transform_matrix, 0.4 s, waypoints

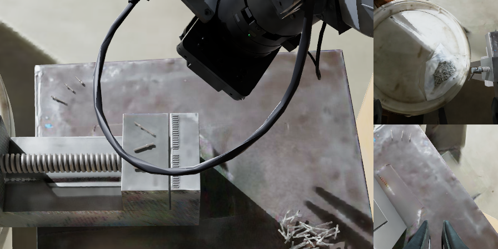R 390 -19 88, 22 36 -90, 85 -52 0, 13. L 273 348 310, 49 -2 -87, -2 -100 1, 98. Camera -2 -1 707, 47 -1 -88, 0 -100 1
right matrix: 0.472 0.853 0.223 0.390 0.772 -0.522 0.363 -0.019 0.426 0.000 -0.905 0.088; gripper: 0.013
left matrix: 0.873 -0.025 0.487 0.273 -0.014 -1.000 -0.024 0.348 0.488 0.014 -0.873 0.310; gripper: 0.098

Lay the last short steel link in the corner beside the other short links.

right matrix: 0.353 0.913 0.206 0.375 0.821 -0.408 0.401 -0.072 0.449 0.027 -0.893 0.103; gripper: 0.014
left matrix: 0.873 -0.024 0.488 0.273 -0.013 -1.000 -0.025 0.347 0.488 0.015 -0.872 0.310
